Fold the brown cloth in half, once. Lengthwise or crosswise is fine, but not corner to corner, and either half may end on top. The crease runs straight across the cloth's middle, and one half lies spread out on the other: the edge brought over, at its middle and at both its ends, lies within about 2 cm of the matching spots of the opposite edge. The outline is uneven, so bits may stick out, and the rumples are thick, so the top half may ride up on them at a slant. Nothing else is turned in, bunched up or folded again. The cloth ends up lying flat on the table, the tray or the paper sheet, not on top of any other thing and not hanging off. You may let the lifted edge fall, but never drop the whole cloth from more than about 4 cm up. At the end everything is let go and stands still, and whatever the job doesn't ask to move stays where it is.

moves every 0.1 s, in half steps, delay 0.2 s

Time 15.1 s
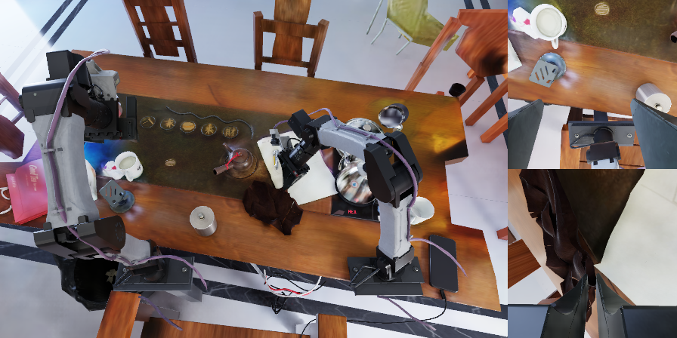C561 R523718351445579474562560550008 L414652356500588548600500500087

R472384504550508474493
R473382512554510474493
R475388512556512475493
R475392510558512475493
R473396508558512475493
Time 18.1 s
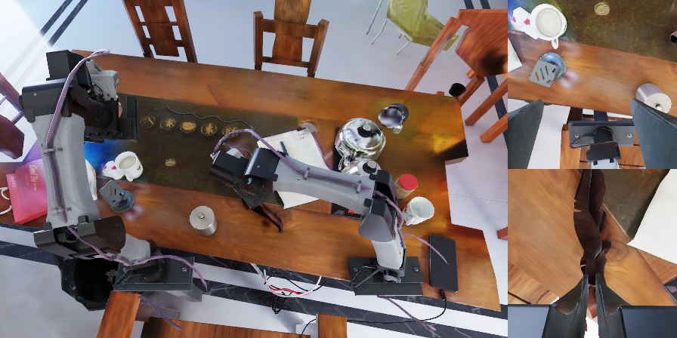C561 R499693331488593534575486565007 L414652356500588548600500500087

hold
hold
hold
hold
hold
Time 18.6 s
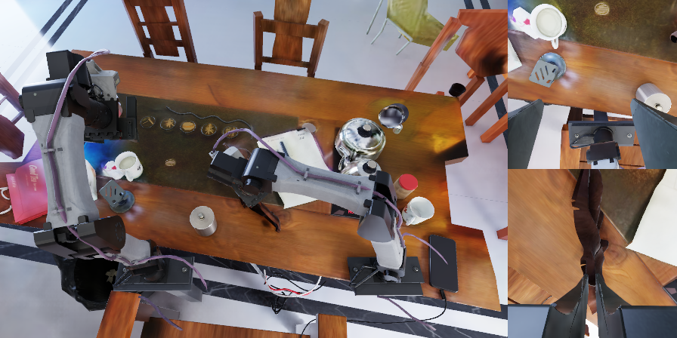C561 R499692332488592537576484563007 L414652356500588548600500500087

R487510489498500502493
R474520478496500502493
R464532469494500501493
R463538465492500503493
R474526474492500503493
R480524478490500505493
R482524478489500507493
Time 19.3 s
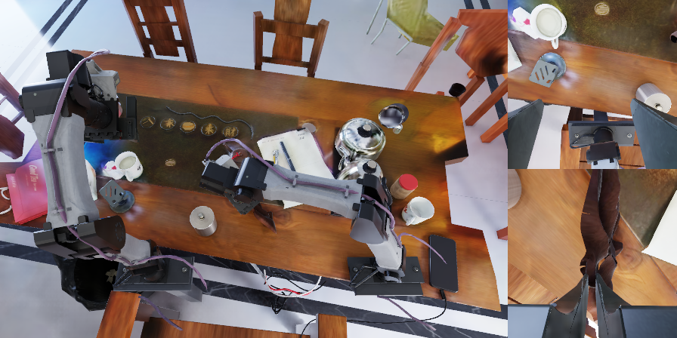C561 R493697328487592536576486564007 L414652356500588548600500500087

R484528477488500505493
R496532476488500499493
R502536476486500497493
R504538478488498499493
R504536478488498499493
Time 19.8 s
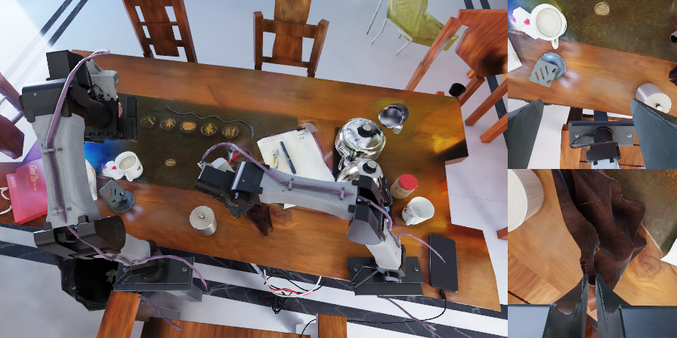C561 R488699326481592534577492563007 L414652356500588548600500500087

R508532477486498497494
R506528478486498499494
R504530478488498499494
R510528481488498497494
R511522483490498495494
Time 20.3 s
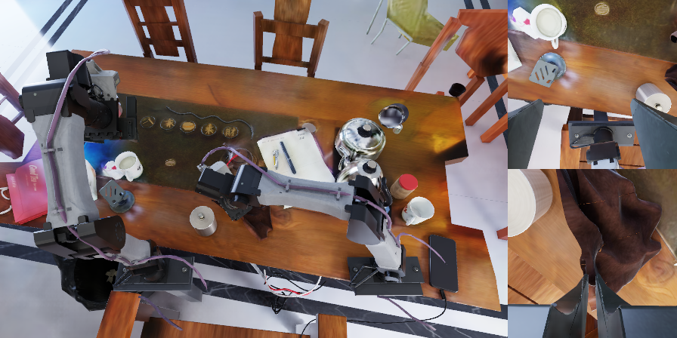C561 R486703325479593530577497564007 L414652356500588548600500500087

R513518485492498495494
R513518487492498495494
R513518487492498495494
R513518487492498495494
R511512489494500496494
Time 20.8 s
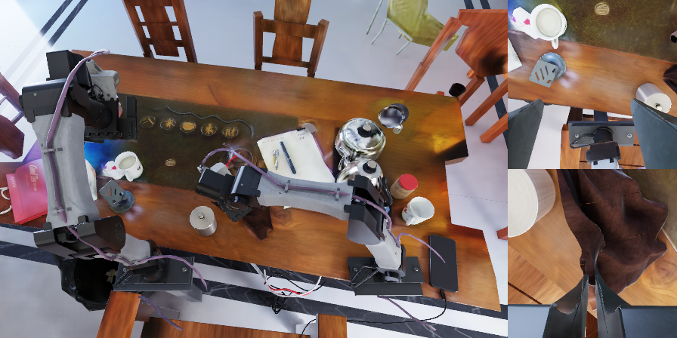C561 R486704324478593529577498564007 L414652356500588548600500500087

R506504495
R504500496
R504500498
R504500498
hold
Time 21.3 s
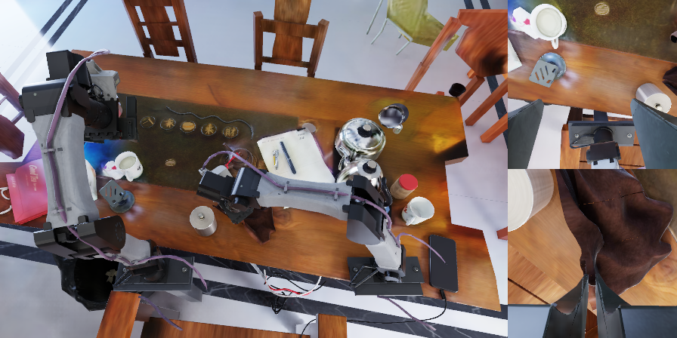C561 R487706323480594526577499564007 L414652356500588548600500500087

hold
R515492509489500509494
R526484520478498518494
R532472527470498528494
R529448539467498537494
R523444532466494541494
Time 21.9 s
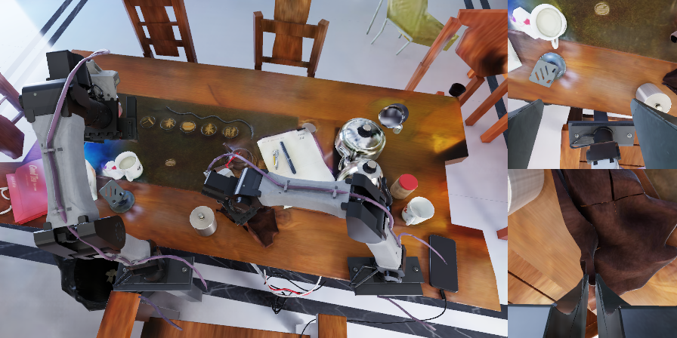C561 R490711323480596519578504563007 L414652356500588548600500500087

R522454522464488541494
R523466516463486539494
R525470516462484541494
R521472516469486540494
R517470513475486536494
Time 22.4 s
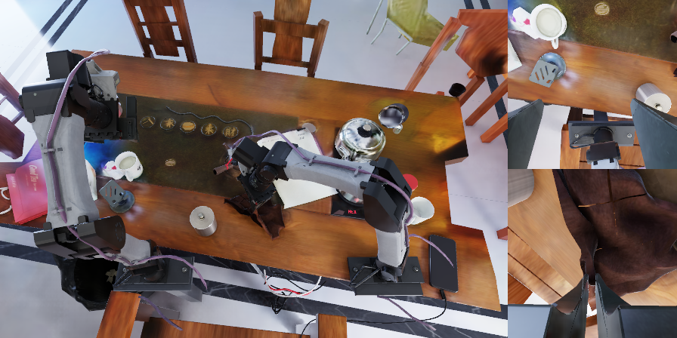C561 R498709331463593496577533555006 L414652356500588548600500500087

R509468511481486533494
R501466506490486527494
R501474508494488524494
R501482508496490520494
R505488510497492518494
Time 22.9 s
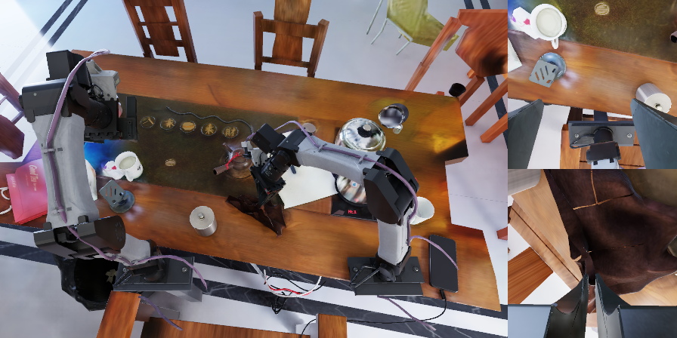C561 R503709334451585480569552550006 L414652356500588548600500500087

R505492514499494516494
R507494515499494514494
R505494514499494514494
R501494512499494512500
R499494508501496510500
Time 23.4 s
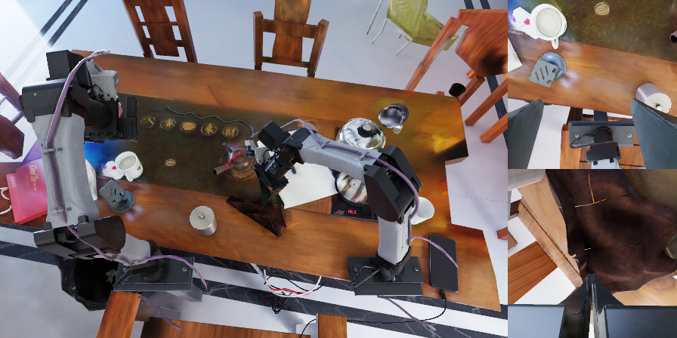C561 R505709335447581475565558549000 L414652356500588548600500500087

R498496506501496508500
R498496506501496508500
R495494508501496508500
R495494508501496506500
R498496506501498506500
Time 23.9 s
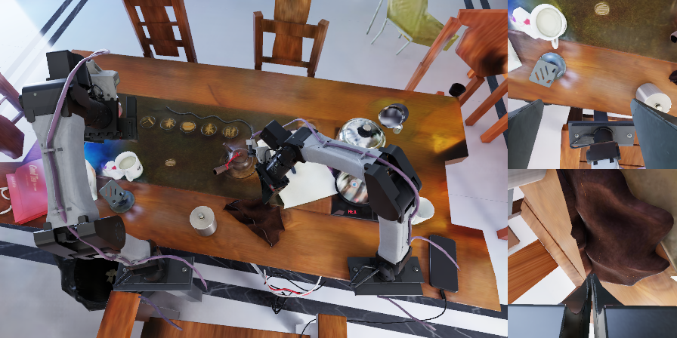C561 R505709336446580474564559549000 L414652356500588548600500500087

R498496506
R498498504
hold
hold
hold
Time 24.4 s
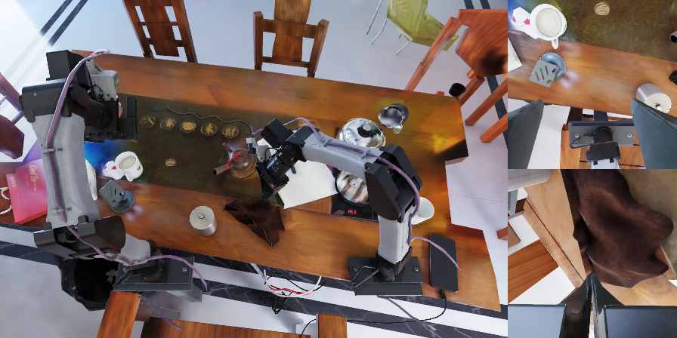C561 R505708336443578474561561550000 L414652356500588548600500500087

R493506487500500500514
R488514475498500502514
R487522463494500501520
R486520455492502501510
R482516454492502503509
R482514456492502503500
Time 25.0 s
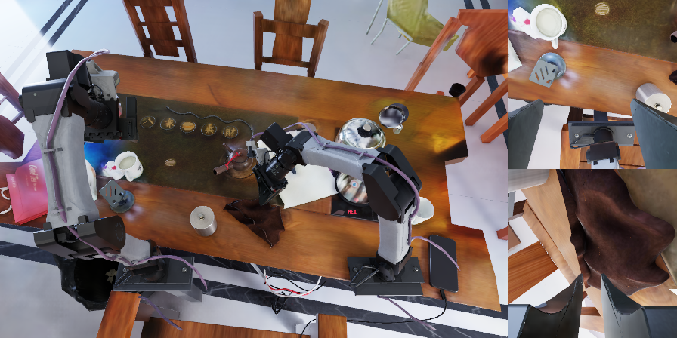C561 R503712335442577474560562550020 L414652356500588548600500500087

R481512462494502503500
R481512466494502503500
R485512469494502501500
R486512473494502500500
R490514475494502498500
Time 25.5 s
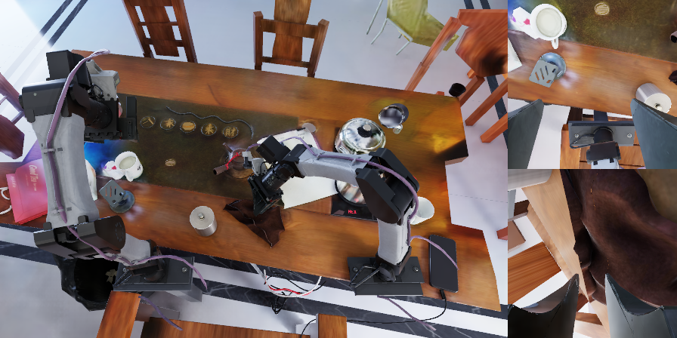C561 R500717329439575472558565549026 L414652356500588548600500500087

R490514477
R494516477494502496500
R494518479496502496500
R495516484496502496495
R499514486496502496495
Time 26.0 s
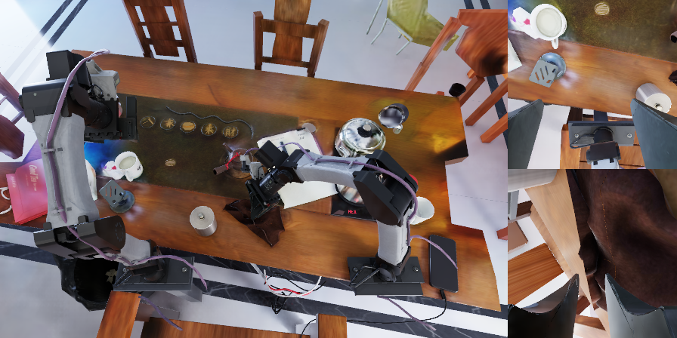C561 R497718327438573472557566549026 L414652356500588548600500500087

R501512488496502496500
R501512490497502494500
R501510490496502496500
R499510490
R501510492496500496478
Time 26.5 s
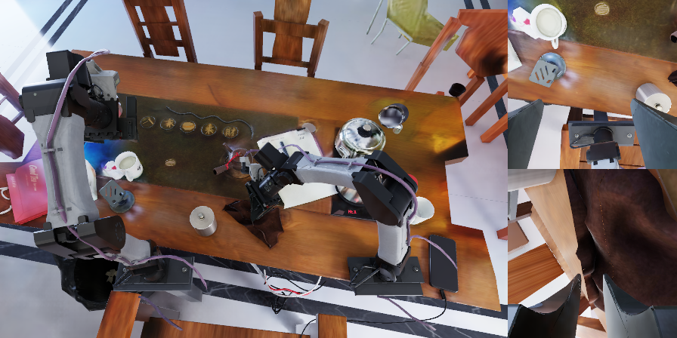C561 R497719326438573472557567548021 L414652356500588548600500500087

R500508494498500496478
R500504498500500498490
R500502500500500498490
R500502500500500498490
hold
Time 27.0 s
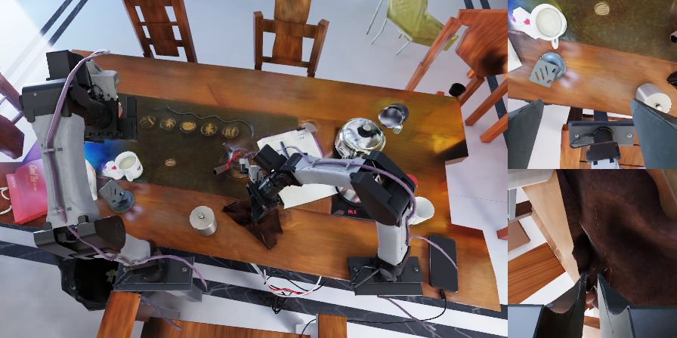C561 R497720325439574471558567547011 L414652356500588548600500500087

hold
R496490496509502493490
R493482491517504487490
R485470491528506480490
R480458494538506479490
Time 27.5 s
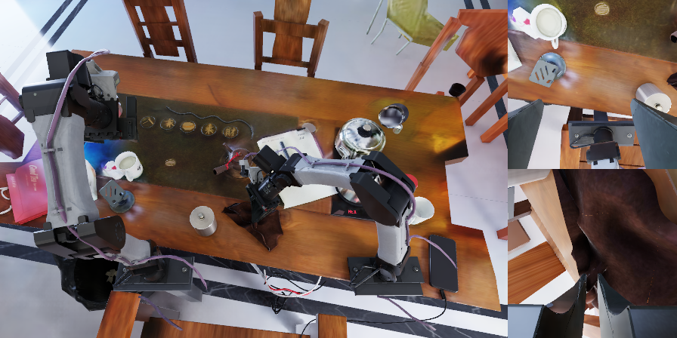C561 R497720323441575471560565547011 L414652356500588548600500500087

R474450498546508478490
R470442504550508480490
R465440507552510482490
R463438509551510484490
R468446519541510493490
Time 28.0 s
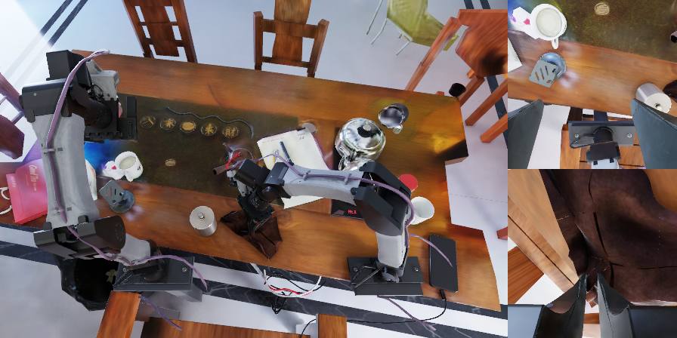C561 R495718316459590484570542557011 L414652356500588548600500500087

R476458528528510502490
R486472529516510505490
R490474529512508505490
R488472525507506507490
R486472523507506509490
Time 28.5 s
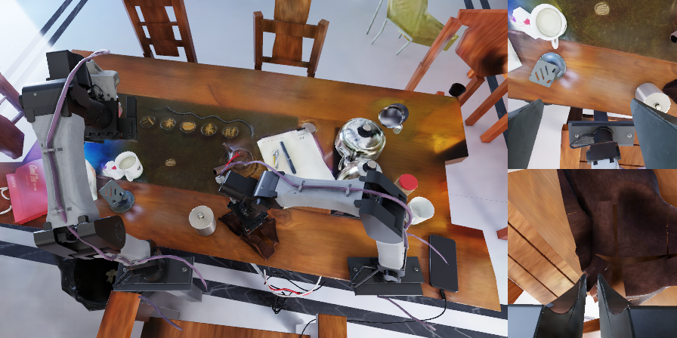C561 R492714314467594500573526563011 L414652356500588548600500500087

R489476517505504508490
R493482511503504506490
R493482507501502506490
R494484505
R494486503
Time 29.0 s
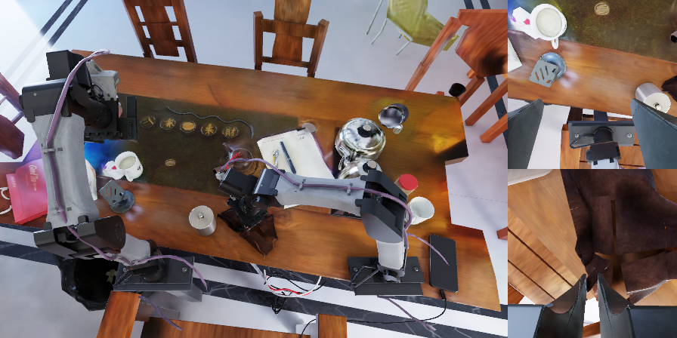C561 R491713316466594503574525562011 L414652356500588548600500500087

R496488500
R496488498
R498490498
R498492498
R498496498
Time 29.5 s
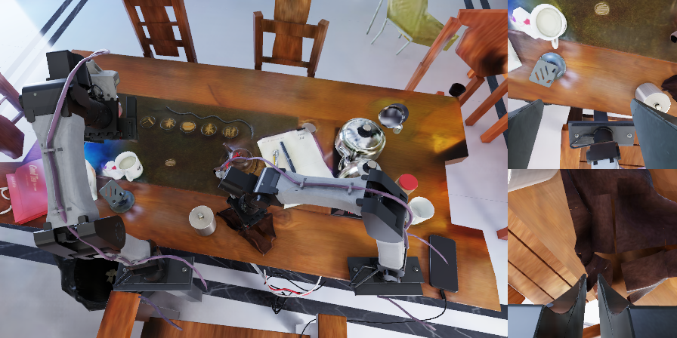C561 R491712317465593504574526562010 L414652356500588548600500500087

hold
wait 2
R507508507509498489490
R515514517516498477490
R516522521525500466490
R516542523530498456490
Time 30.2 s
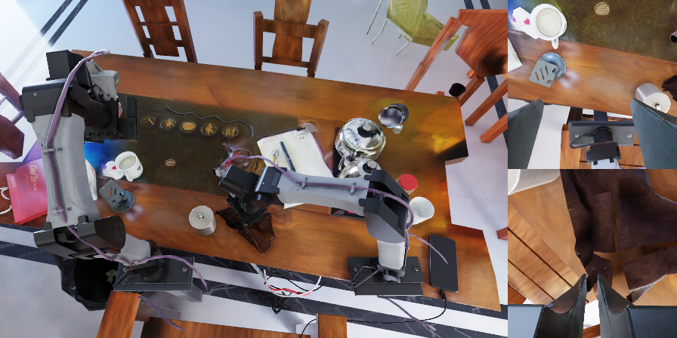C561 R491710318465593505575525562010 L414652356500588548600500500087

R517562515530498450490
R519568514533498446490
R517562515534498449490
R513556517536500451490
R509550515527502464514
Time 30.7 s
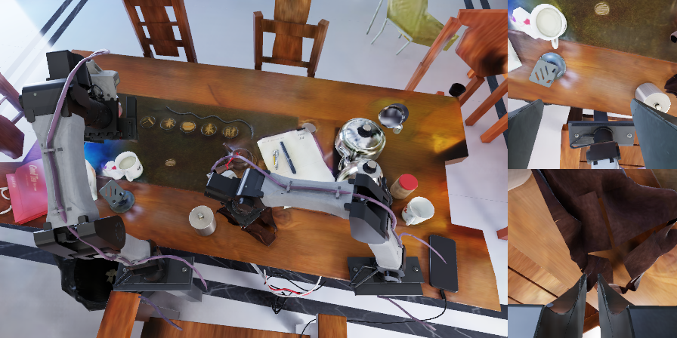C561 R493711320486597520577498564010 L414652356500588548600500500087

R507548513518502475510
R508546505509502485509
R506546497505502486500
R505550486501500490500
R498554478500498494500
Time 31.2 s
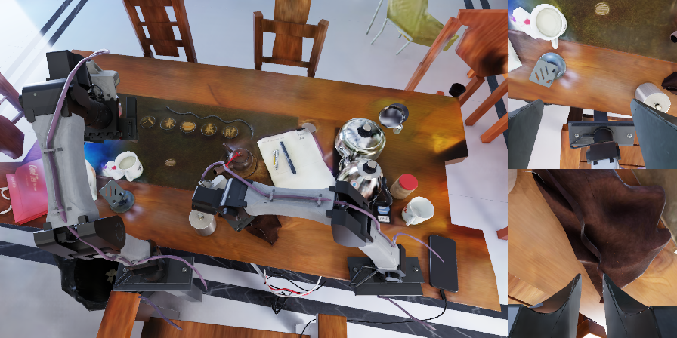C561 R491713321497595531576482563021 L414652356500588548600500500087

R496554472500498498500
R505552464498498496500
R512530471496494504508
R512506477495490514508
R523478488497484518515
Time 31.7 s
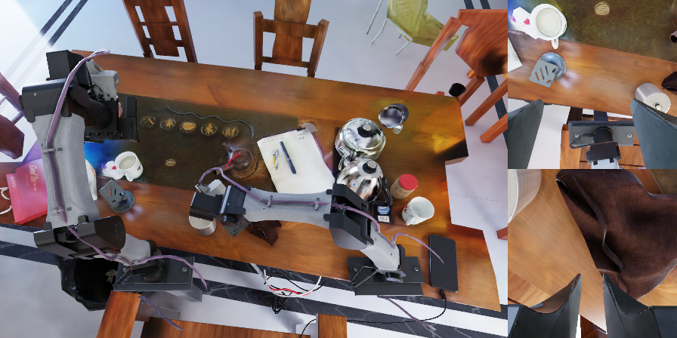C561 R486717318490594532576487563022 L414652356500588548600500500087

R526460498499476518511
R535458511499470510517
R544466526500466502511
R541496519500474494506
R532516505501482490500
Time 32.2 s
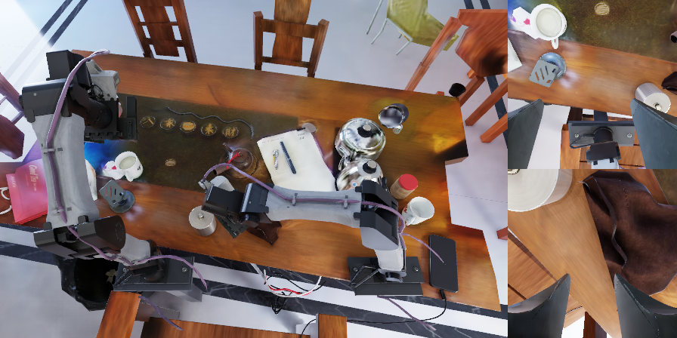C561 R486707318469590530571501571046 L414652356500588548600500500087

R525532492499486486500
R523536490497490486500
R521534490497494488500
R521534492497496488500
R517528493499496490500
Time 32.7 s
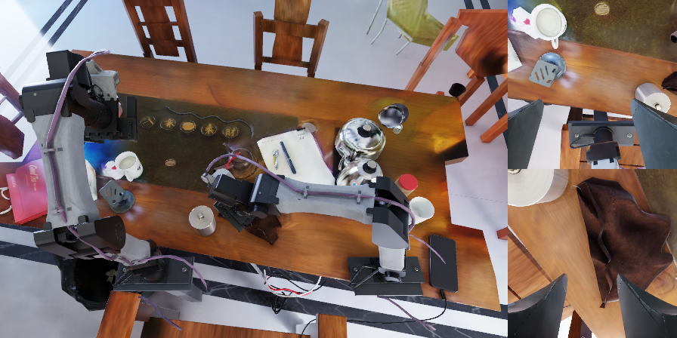C561 R488703321465589528565501576049 L414652356500588548600500500087

R510518495499498494500
R506514497
R502510498
R500506498
R500506500
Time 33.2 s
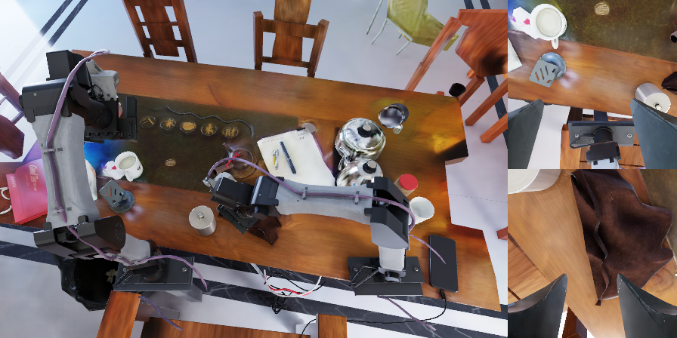C561 R491706320468591527564499577049 L414652356500588548600500500087

R500506500
R500506500
R500506500
R500506500
R500506500
R500506500
R500504500
R500504500
R500504500
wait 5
